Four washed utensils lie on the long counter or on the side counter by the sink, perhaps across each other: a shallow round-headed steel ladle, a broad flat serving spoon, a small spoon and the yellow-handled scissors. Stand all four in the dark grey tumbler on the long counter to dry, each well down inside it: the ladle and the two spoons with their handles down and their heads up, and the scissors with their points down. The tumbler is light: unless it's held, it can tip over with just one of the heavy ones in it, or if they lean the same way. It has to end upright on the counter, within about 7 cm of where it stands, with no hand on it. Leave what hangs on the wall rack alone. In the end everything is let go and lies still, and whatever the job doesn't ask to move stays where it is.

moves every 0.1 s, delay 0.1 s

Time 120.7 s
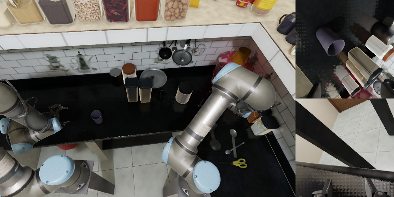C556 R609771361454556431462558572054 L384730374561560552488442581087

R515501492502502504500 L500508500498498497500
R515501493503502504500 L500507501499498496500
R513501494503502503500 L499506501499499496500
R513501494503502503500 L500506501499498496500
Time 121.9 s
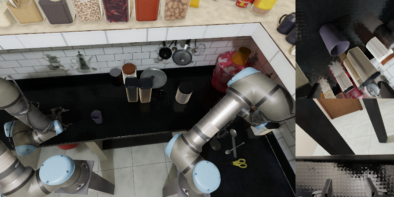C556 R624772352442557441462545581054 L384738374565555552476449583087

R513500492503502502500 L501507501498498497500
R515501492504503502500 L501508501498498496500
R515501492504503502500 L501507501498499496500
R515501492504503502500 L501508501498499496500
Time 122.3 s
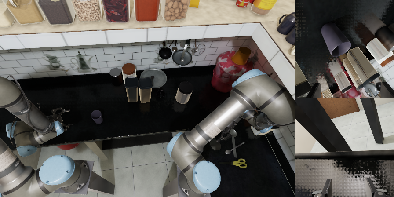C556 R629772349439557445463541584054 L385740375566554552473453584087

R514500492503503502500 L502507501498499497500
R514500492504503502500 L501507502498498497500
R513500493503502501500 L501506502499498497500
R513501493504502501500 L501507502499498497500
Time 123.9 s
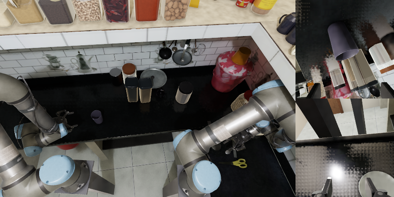C556 R647774336431563465474523594054 L388750377571549551461467586087

R513502491504503500500 L504508503497499497500
R513503491504503500500 L504508502497499497500
R512503492503503500500 L503507502498499497500
R512503491503502499500 L503507503498499497500
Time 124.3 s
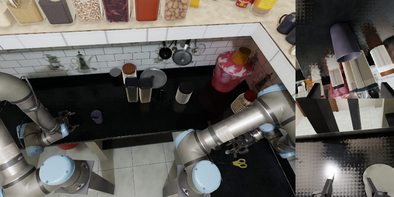C556 R652775333430565470477519596054 L389753378572549550459472587087

R513504491504502498500 L504508503497499497500
R513504490504503498500 L505508504497500498500
R513503490504503499500 L505509503497500498500
R513503490504503499500 L504508503497499497500
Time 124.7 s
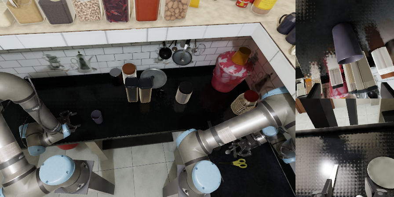C556 R656777329430567475480515597054 L391756379573548549457476587087

R513504490504502498500 L504509503496499497500
R513505490504503498500 L504508504497499497500
R511504491503503499500 L504508503497500498500
R512504491503503498500 L504508503497499498500
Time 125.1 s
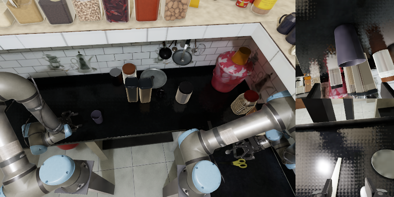C556 R660778326431570481484511598054 L392758380574548547456481588087

R512505491503502497500 L505508503496500498500
R512506491504503496500 L506509504497500498500
R511505491503503497500 L505508503497500498500
R511504492503503497500 L505508503497499498500
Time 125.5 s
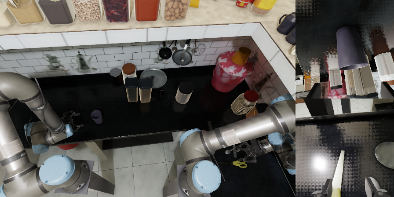C556 R664780322433573486488508599054 L394761381575548546455486588087

R510504493502502497500 L504506503497499498500
R508504494503502498500 L504506503497500498500
R507503494502501498500 L503505502
R507503494502501498500 L503505502498500499500
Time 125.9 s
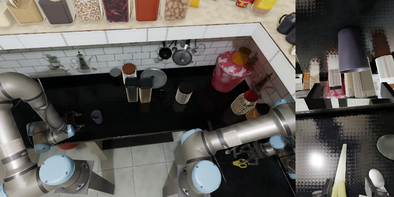C556 R667781320435575490490505599054 L395763382576548544454490588087

R506503495502501498500 L503505501498500499500
R505502496 L502504501
R504502497501501499500 L503504501498500499500
R504502497501501498500 L503504502
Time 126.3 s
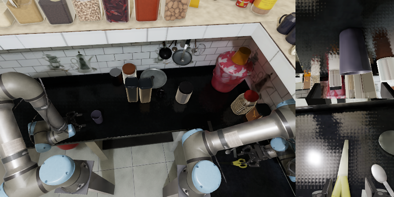C556 R669782318436577492492503600054 L396765382576548543454493589087

R505503496501502497500 L503505502498500499500
R503503497 L502505502
R504502497501501498500 L503504501498500499500
R504501498 L503504501
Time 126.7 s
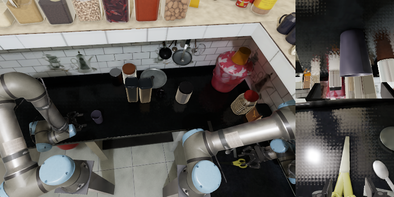C556 R670783317438578494493503600054 L397766383577548542454495589087

R503502498501501498500 L502503501
R503501499 L501503501499500499500
R503501498 L501503501
R503500498501501499500 L502503501
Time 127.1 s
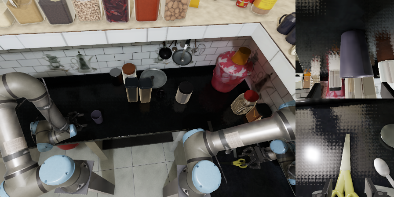C556 R671784316440580495494502600054 L398767383577548542454496589087

R503501498 L502503501499500500500
R503501498501501498500 L502502501
R503501498 L501502501499500500500
R503501498 L502502501499500499500
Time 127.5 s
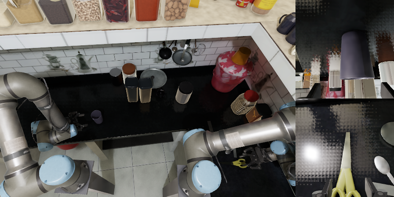C556 R672784316441580496495501600054 L399768383577549541454498589087

R503501499501500499500 L502503501
R503501498 L502503501
R502502498501501498500 L501503501499500500500
R502501498 L501502501
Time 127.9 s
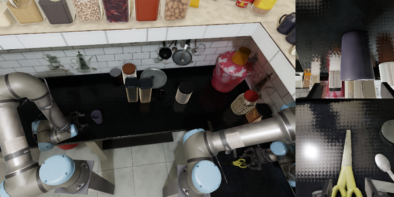C556 R673785315442581497495500600054 L399768384578548541454499589087

L501502501
hold
hold
hold
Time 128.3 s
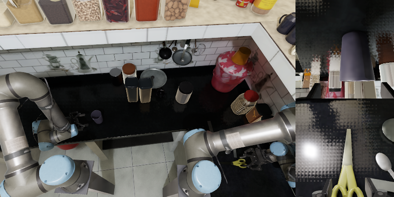C556 R673785315443582498496500600054 L399769384577549540454499589087

hold
L503504504
L511514516
L522525528
L532532533
L534530528
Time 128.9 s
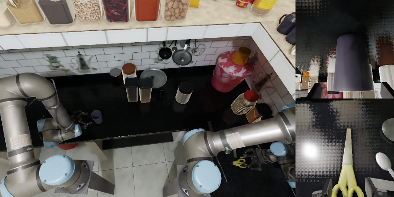C556 R673785315443582498496500600054 L405774390577549540454499589087

L527522519
L513510508
L503503502
hold
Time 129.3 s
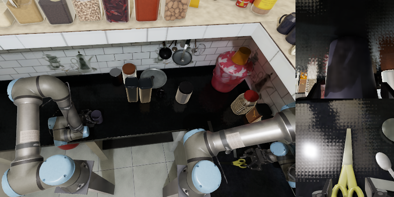C556 R673785315443582498496500600054 L413781396577549540454499589087

hold
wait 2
L500500500499500499460
L500500500499500499460
L500499500500500500460
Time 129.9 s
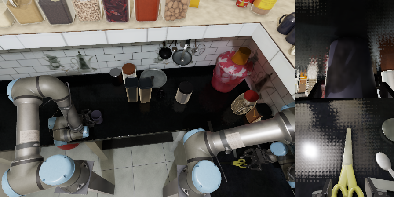C556 R673785315443582498496500600054 L413782396578549540454500589079

L500499500500499500460
L500499500500500500460
L500500500500500500460
hold
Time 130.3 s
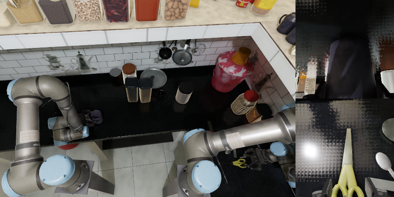C556 R673785315443582498496500600054 L413781396578549540454501589073

hold
hold
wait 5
R496510499500502500500
R488528498500506500500
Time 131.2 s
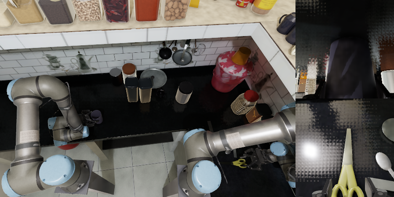C556 R673785315443582498496500600054 L413781396578549540454500589073

R483536498500508500500
R487525499500505501500
R495508500
R498501500
